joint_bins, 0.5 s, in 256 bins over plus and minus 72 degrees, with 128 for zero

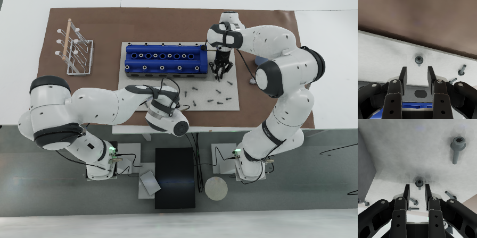R joints 7 16 7 -117 9 104 5, 411 -249 29, -54 4 -84, 10 -99 -11, 27. L joints -39 -3 -40 -145 49 124 45, 234 62 42, 59 28 -76, -40 92 2, 33. Camera -181 -22 1149, 29 0 -96, 0 -100 0

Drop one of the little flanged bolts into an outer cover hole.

128 127 128 127 128 129 128 79 129 132 128 129 131 128 125 72
